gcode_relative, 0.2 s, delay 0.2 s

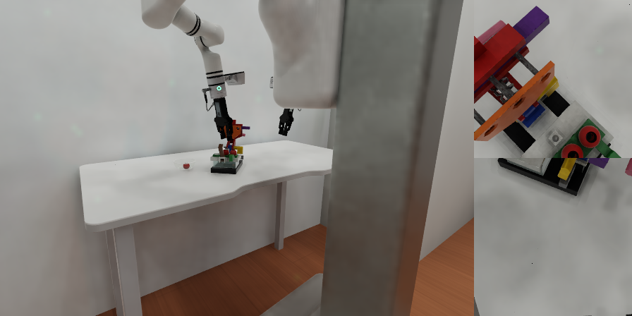R 290 -203 129, 7 20 -98, 92 -38 -1, 33. L 298 86 137, -1 -20 -98, -100 3 0, 35. Camera -428 576 273, 78 -58 -24, -60 -80 0

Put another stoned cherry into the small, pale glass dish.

T1 G91 G1 X0.0 Y0.0 Z0.0 A0.0 B0.0 C0.0 S33.8
T2 G91 G1 X-0.4 Y-4.1 Z-8.0 A0.0 B0.0 C0.0 S35.6
